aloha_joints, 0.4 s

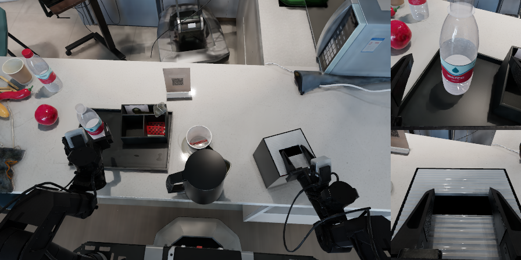R joints 4 98 -6 -85 14 -3, 345 -260 166, 93 33 -15, 34 -94 0, 56. L joints -9 98 -19 -67 32 -7, 375 365 171, 89 41 -22, 42 -91 -1, 100. Camera 67 18 855, 44 2 -90, 6 -100 0
[-0.154, 1.713, -0.327, -1.171, 0.556, -0.128, 0.99, 0.073, 1.707, -0.100, -1.482, 0.252, -0.047, 0.55]

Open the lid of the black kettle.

[-0.155, 1.705, -0.329, -1.159, 0.556, -0.128, 1.00, 0.075, 1.593, -0.177, -1.295, 0.247, -0.045, 0.56]
